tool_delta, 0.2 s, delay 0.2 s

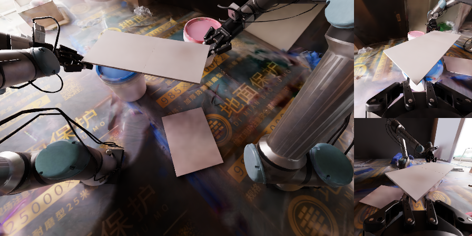R 109 430 521, -78 44 -45, -50 0 87, 41. L -388 433 469, 64 67 37, 50 0 -87, 40. Camera 651, -2 90 43, 100 2 0

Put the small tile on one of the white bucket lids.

R511509528496500502499 L487479485497501503499
